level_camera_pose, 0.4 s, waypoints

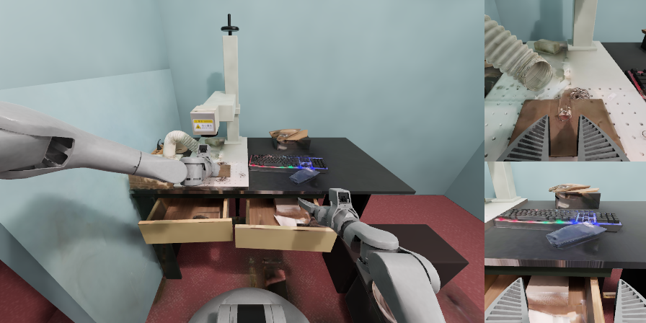R 296 501 544, 0 41 91, 100 0 0, 119. L -147 460 737, 2 51 86, 100 0 -2, 38. Base. Camera 510, 0 50 87, 100 0 0
R574625386500541591600500500119 L463615434502551586600500498038 B500500500

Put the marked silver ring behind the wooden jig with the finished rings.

L463617436501550586600500499040
